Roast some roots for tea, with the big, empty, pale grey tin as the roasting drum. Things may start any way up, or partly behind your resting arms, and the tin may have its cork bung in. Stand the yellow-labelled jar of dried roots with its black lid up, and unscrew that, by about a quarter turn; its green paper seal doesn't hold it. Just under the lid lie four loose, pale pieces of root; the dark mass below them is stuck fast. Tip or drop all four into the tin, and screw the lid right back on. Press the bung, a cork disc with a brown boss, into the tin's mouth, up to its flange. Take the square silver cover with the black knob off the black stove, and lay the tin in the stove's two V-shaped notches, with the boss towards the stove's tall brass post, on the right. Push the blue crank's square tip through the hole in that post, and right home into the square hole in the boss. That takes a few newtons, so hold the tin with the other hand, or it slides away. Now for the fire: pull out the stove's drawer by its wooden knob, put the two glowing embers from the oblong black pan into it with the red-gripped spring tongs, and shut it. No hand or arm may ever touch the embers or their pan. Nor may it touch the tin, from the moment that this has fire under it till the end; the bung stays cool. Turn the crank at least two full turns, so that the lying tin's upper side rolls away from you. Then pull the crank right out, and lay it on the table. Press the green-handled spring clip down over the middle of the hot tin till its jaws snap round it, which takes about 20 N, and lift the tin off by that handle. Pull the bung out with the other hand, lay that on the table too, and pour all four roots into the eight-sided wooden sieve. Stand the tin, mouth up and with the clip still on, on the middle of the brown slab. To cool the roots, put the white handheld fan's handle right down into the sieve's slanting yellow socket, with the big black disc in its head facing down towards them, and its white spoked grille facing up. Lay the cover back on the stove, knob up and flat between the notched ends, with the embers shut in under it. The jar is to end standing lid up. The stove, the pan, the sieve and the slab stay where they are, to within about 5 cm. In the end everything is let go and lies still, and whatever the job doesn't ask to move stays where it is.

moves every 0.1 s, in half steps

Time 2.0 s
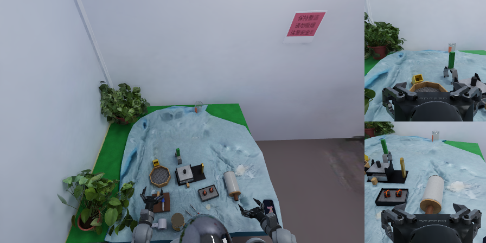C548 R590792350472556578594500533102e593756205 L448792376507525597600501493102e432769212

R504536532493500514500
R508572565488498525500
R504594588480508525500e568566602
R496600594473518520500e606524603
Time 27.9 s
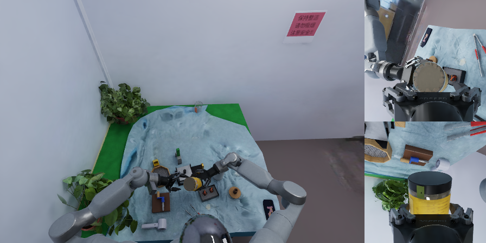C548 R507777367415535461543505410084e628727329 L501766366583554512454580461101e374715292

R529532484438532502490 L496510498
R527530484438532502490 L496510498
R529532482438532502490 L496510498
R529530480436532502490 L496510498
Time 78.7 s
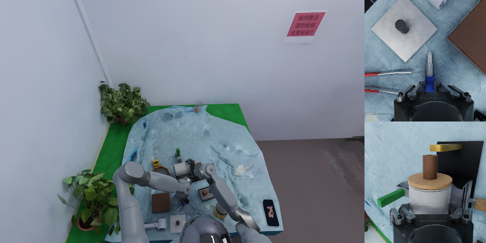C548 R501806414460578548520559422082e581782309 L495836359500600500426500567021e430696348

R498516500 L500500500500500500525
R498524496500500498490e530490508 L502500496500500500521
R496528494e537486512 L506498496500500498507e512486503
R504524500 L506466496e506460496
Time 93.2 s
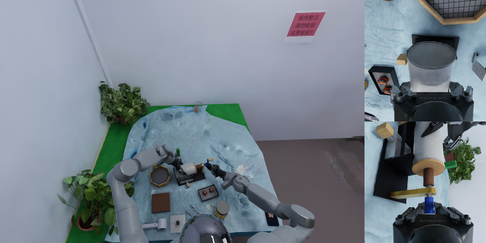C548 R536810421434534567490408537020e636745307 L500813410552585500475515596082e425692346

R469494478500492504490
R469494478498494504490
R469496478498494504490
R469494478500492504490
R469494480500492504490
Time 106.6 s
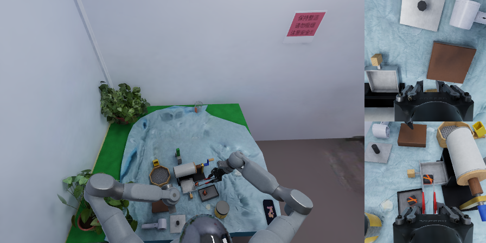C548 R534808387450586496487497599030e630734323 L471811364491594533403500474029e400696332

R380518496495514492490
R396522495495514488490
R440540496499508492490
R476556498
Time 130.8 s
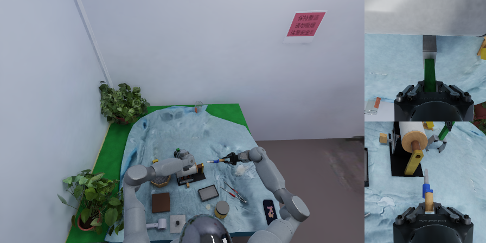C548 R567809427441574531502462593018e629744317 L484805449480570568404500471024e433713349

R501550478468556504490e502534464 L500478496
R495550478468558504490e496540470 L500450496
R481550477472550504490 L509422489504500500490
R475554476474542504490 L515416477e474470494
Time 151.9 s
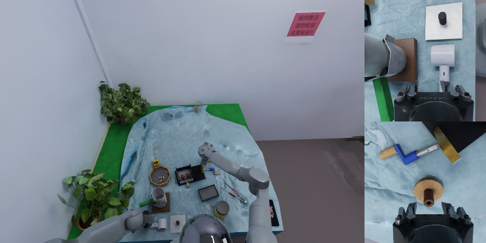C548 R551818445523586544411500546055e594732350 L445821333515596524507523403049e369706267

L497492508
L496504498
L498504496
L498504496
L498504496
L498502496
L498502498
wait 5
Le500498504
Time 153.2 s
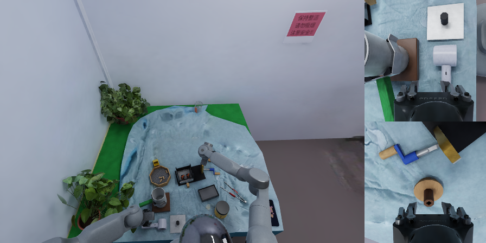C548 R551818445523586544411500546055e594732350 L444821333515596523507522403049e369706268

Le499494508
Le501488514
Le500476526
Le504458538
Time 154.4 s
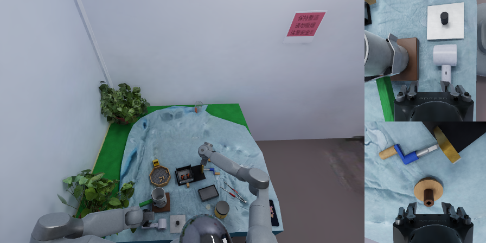C548 R551818445523586544411500546055e594732350 L444821333515596523507522403049e374686286

hold
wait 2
L518512463474500506500
L537524428447500513500
L530512464469502508500e549484607
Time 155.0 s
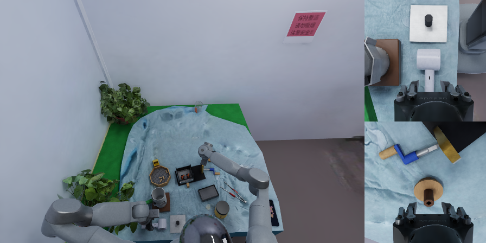C548 R551818445523586544411500546055e594732350 L449824324510599502507501400049e379685300

L508504501494502502500e522486539
hold
L498500504
L498498504
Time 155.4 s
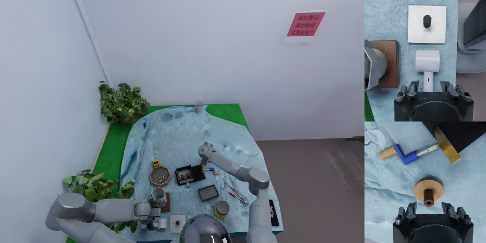C548 R551818445523586544411500546055e594732350 L449824324510600500507499400049e381684305

hold
hold
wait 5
R486484473491508517500 L502512500
R469468448480516535500 L504524502
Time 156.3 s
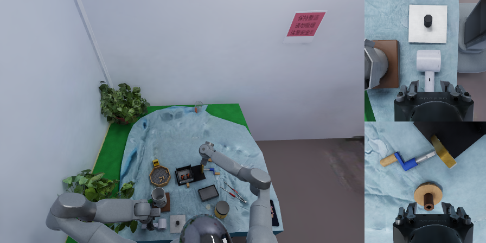C548 R549817441517591538413496550055e596731349 L449825324510600500507499400049e382684306

R462446439477522545500 L504530500502500500500e527496546
R456436435475524549500 L504528502e535488552
R456434431473526550506 L498528496
R456436429473526550506e554486477 L498530498
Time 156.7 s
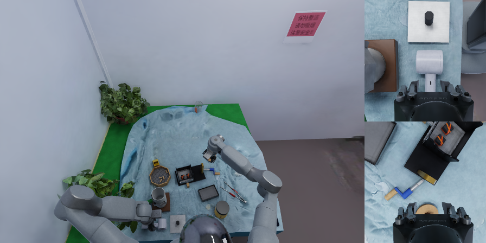C548 R539805426488598518429479567059e606730345 L450831325510599501507500400049e387684314

R456440429473526546510e552484475 L502522498e533496542
R462438433473526542508 L502516500e541482547
R456436433469528542510 L496508500500500502460
R456438431467530542506 L496504500500500502460
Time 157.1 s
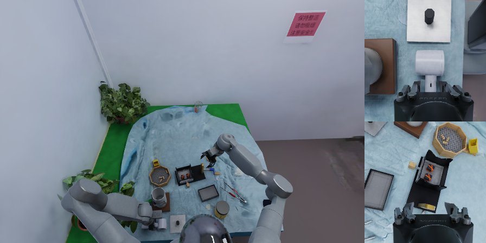C548 R529791411458591502453476585070e615730339 L450834325510599501507500400031e392683320

R454436431465528542508e542502469 L500502498500500500461e528482526
R454436429465528540506e542502465 L500502498500500500478e536476530
R460438433466528536510 L498502500500500500478
R454438431464526536508 L498502500500500500478
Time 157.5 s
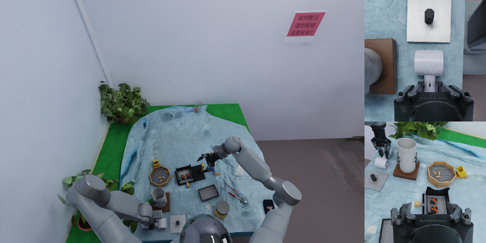C548 R520779398435576493475488596079e622732333 L450834325510599501507500400023e396680324

R448434429460530538505 L500472500e520460501
R443426424455530541500 L500442500e523430487
R447432426458526537500e531530448 L509420511504504494490
R452440435462524532500e529522450 L515416511505508490490
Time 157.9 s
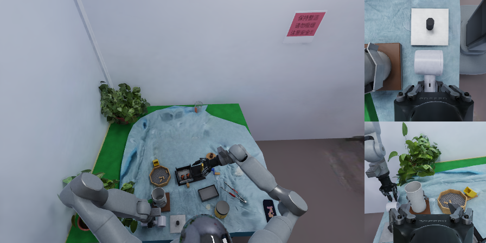C548 R507762382413548489499520598084e628740322 L451822326512599502505502400023e398667318

R476468460479514517500 L521408521507508486490
R493496484496502504500 L522402527509508487490
L526394538513506487490
Re512472505 L529388544515506487490
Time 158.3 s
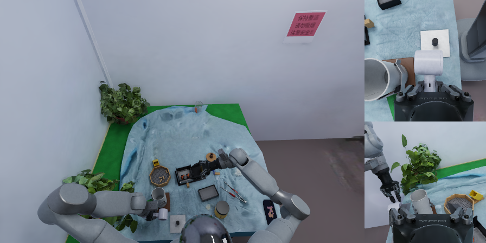C548 R505760379410543490501525597084e630741319 L455801333522597508500508400023e396652300

Re514464507 L533388554519506487490e479464394
R504502502 L534390560519506489490e476482402
L539400573525504488490
L543408587531502486490
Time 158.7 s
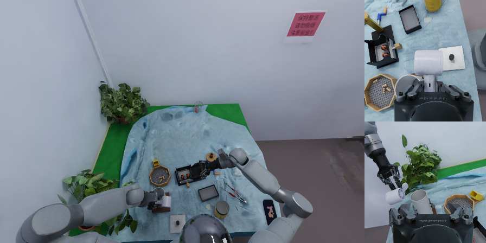C548 R505760379411544490501525597084e632736320 L462780346531593522498524403023e392648283

Re508476504 L550434597537500480490
Re510470505 L557454610544500477490
R504504500 L561480606548498471490e442590528
L566494602554494467490e441612550
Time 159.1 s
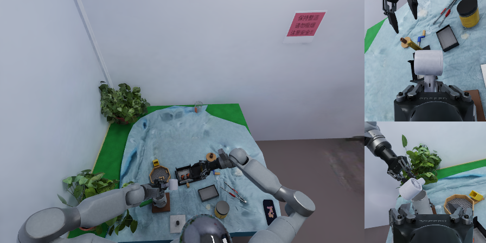C548 R505760379411544490501525597084e633733320 L474771370545572552506556417023e385660285

L559504578554490465490
Re506478504 L555506556556488467490
Re506472506 L546506535554486469490
L543504523554484469490
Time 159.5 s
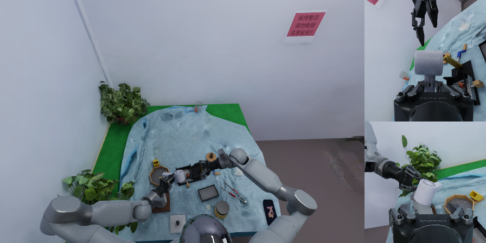C548 R505760379411544490501525597084e634730321 L484769383551530580529582450023e381684303

L535506516552484471490
L533508512552484475490
L516510507527490488490
Re502486504 L506510502506498496490e504534506
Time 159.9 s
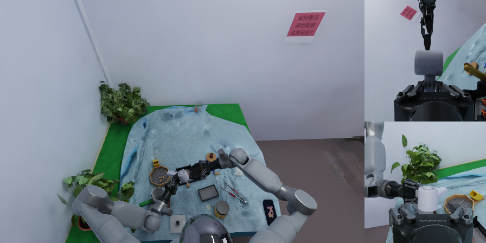C548 R505760379411543490501525597084e634729321 L490770385547501589544587476023e390705322

Re502486504 L500494504e493510492
hold
hold
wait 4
R480508499
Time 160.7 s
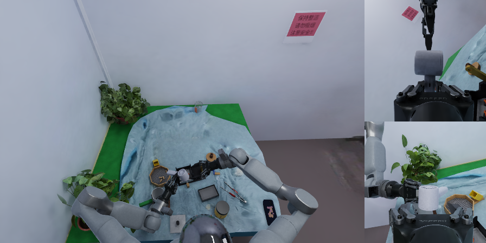C548 R505760379411544490501525597084e634728321 L489770385546500589544587477023e389706321

R464516496500500502500
R469516490
R477516490
R476512496
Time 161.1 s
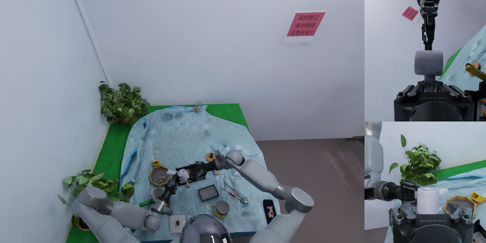C548 R499762379410543491501524597084e632730324 L489770385546500589544587477023e389706321

R476512492e493494512
R486510495e497486508
R490508497
R488506499
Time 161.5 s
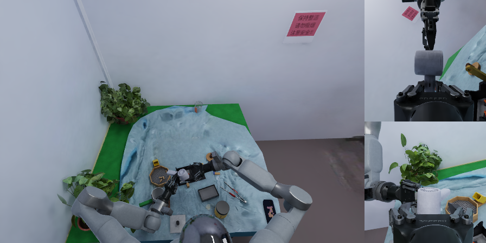C548 R496764378410543490501525597084e631729325 L489770385546500589544587477023e389706321

R486506497
R486506497
R486508497e497490508
R488508497e497488508
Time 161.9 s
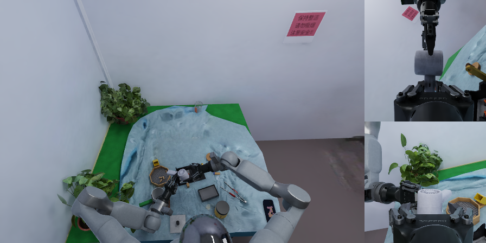C548 R494765377410543490501525597084e629729327 L489770385546500589544587477023e389706321

R494506500500500500460
R498502500500500502460
R500502500500500500460
R500504498498500500460
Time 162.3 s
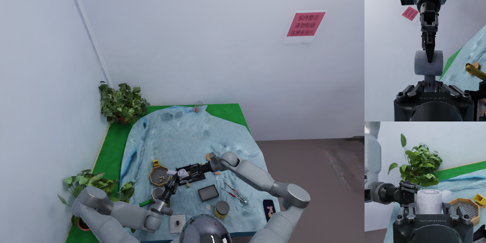C548 R493765378410542490501524597054e629728327 L489770385546500589544587477024e389706321

R500502498498500500460
R500502498498500500460
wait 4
L498500500500500500528
L498500500500500500528
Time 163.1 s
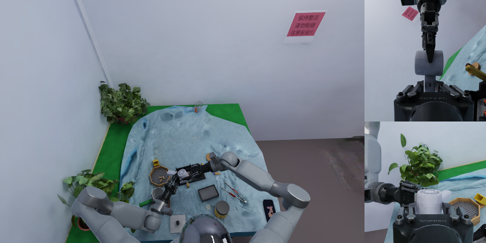C548 R493766377410542490501525597054e629728327 L489770385546500589544587477034e389706321

L500500500500500500523
L500502500498500500508e491508489
L486504469e472510464
L468508436
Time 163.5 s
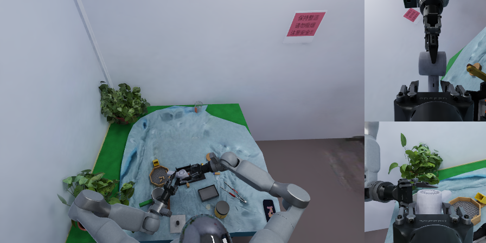C548 R493766377410542490501526597054e629728327 L487768381546499589544587478050e386707316

L482542429478506505500
Re502482504 L504568436461512508500
R477526519500508504490e489504511 L518580435451520509500e473458454
R456554537497518508490 L521598427441524512500e479452459
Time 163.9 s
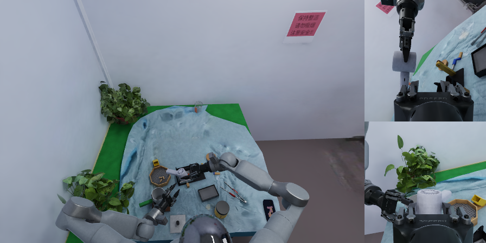C548 R490768381409540494505525597054e628729328 L488784367555528579535578448050e380701308

R441578540493522510490 L519594421437522514500
R437582544493522512490 L519590415437522516500
R433582548493524512490 L508584410437518516500
R433584548491526511490 L496582408437516518500
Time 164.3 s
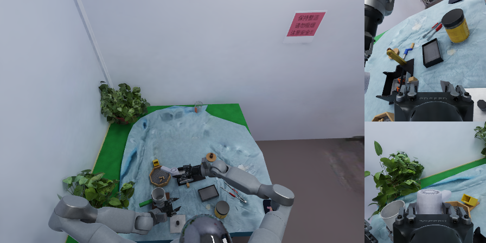C548 R478782390406533508518528594054e620740331 L491802351559562552520552417050e380691306

R433582546491526511490e434588496 L480582409439514518500
R435582548493526512490e429590489 L463586414439512518500
R439572546493526512490 L457580427445510517500
R445568541493524510490 L460568441453508515500
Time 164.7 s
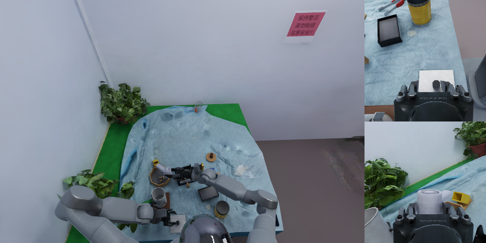C548 R464799401407526526534535587054e605757330 L484820330552585509506507400050e386686314

R464552534498514506490 L474540468473504508500
R480542529498506502490 L490514495494500504500
R495522522 L498504498
R500508506 L498502496
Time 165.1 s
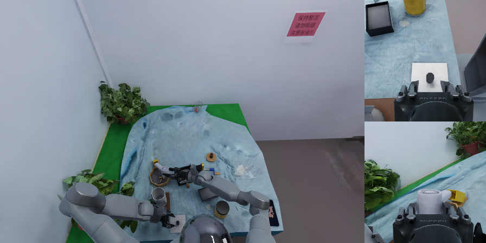C548 R460806406408525530537536585054e597761330 L482824328550587503506501400050e389686317

L498502496
L498502496
L498502496
L498502496
L498502496
L498502496
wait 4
R498502504
R498504506502500500490
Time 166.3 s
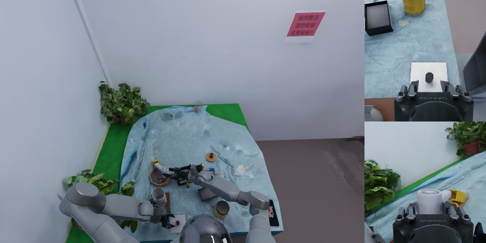C548 R460806405408524530537537585054e597761330 L482824328550587503505500400050e389686317

R489512519
R478520529
R491518521500502496490
R507514510499504492490
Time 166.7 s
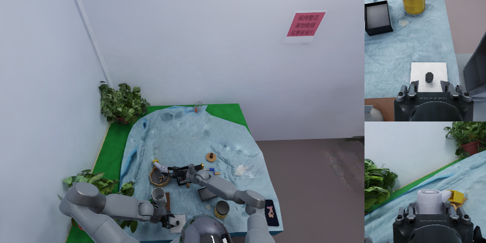C548 R457809409408525531538536585054e593762332 L482824328550587503505500400050e389686317

R502502504493508486490
R484490505487512483490
R478482505487512481490
R478482507487510481490
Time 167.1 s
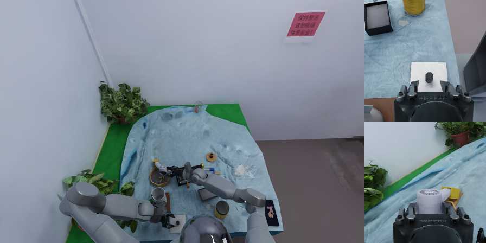C548 R455808410415539535550538578054e592760334 L482824328550587503505500400050e389686317

R478482507487510481490
R478482507489512481490
R478484507489510483490
R480488507491508485490
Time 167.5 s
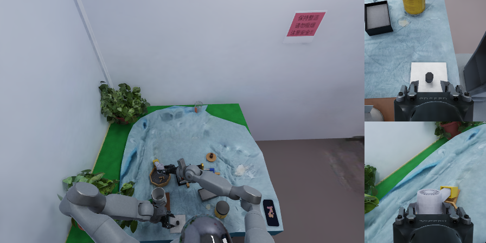C548 R451805411424553537561538570054e587758338 L482824328550587503505500400050e389686317

R483490509495506490490
R490492505496504494490e490470525
R494494506496504494490e494462530
R494494508499502492490
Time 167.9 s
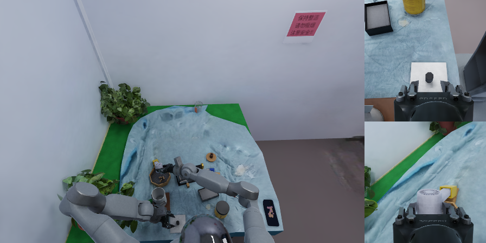C548 R449804412428558538565537566054e583753342 L482824328550587503505500400050e389686317

R490494507497504492490
R490494507497506492490
R490492507496504494490e484462527
R494494506e494462524
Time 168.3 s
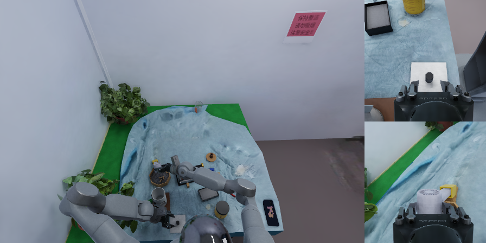C548 R447803412432562538568537563054e580750345 L482824328550587503505500400050e389686317

R502498506
R502500504
R502498504
R502498504
R502498504
R502498504
R502498504
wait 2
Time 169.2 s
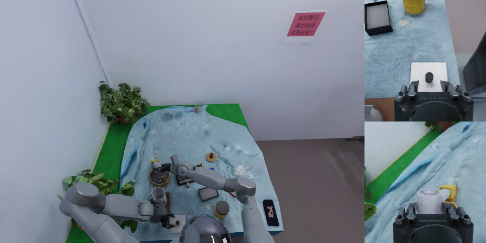C548 R447803413432563538569536563054e580748346 L482824328550587503505500400050e389686317

R495504510
R493510516500498498490
R491516519e483478515
R493518520e483476515
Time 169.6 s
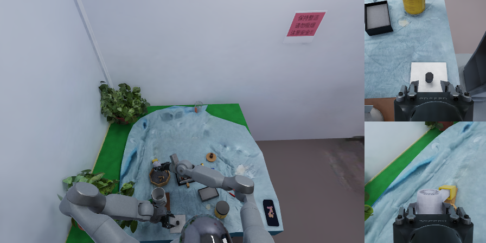C548 R445805416432563537568536564054e577746347 L482824328550587503505500400050e389686317

R497512512
R497512510
R495512510
R495514510e489484509
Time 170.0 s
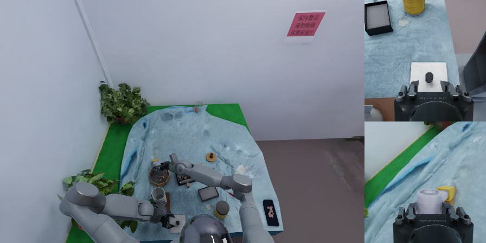C548 R445808418432563537568536564054e575744349 L482824328550587503505500400050e389686317

R496508506e493480510
R498508506
R496510506
R496510508
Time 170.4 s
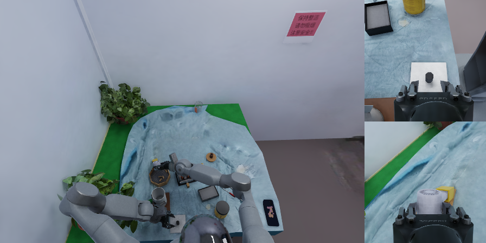C548 R444809419432563537568535564054e574742350 L482824328550587503505500400050e389686317

R496510508
R498508504
R500506500e498490506
R500504500e498490504
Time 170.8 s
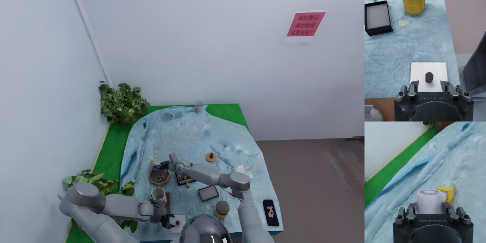C548 R444810420432563538568536564054e573741350 L482824328550587503505500400050e389686317

R502504500
R500504498
R500504498
R500504498
R500504498
R500504498
R500504498
R500504498
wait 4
R502502498498500500531 L506510498
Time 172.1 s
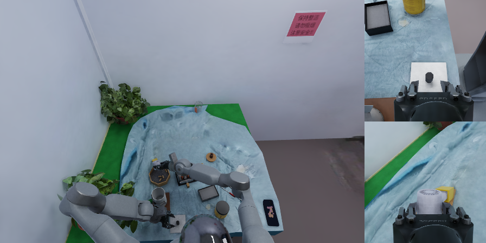C548 R444810420432563538568535564054e572741350 L482824328550587503505500400050e389686317

R502502498498500500531 L512520499
R500500500500500500527 L516524501
R500498500500500500509 L516524503
R525476488 L516524503
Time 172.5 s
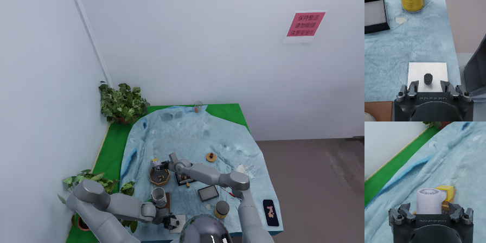C548 R445810419433564537569535564084e574741350 L485829327549587502505500400050e392690322

R548454473 L516522503
R566442470502500500500 L514516505
R572444469504502500500 L510510505
R592450464506504498500 L506504504502502498460
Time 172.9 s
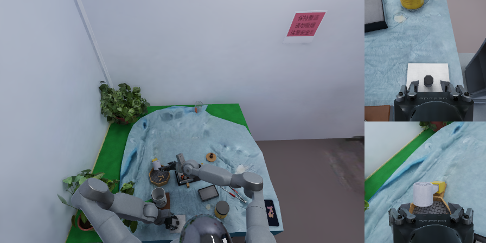C548 R460802414435565539571533562084e591738348 L487832327550587502505500400045e394694325

R609452461506506496500e612470469 L504502502500502498460
R617450459506506494500e615466461 L502500502500500500461
R617450457506506494500 L502500502500500500480
R619452455506506494500 L502500502500500500481
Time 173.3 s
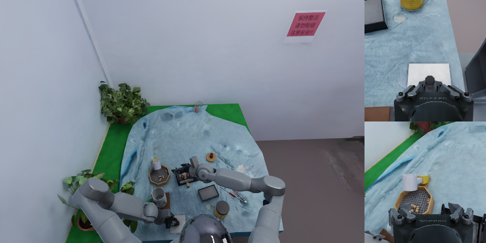C548 R485794407440566546576528559084e613732339 L487833327550587502505500400020e394693325

R619450457508508495500 L502500502500500500481
R617450457508508495500 L502470504502500500481
R615450455506508494500 L504442506
R609454461506508494500 L519432541502496504490
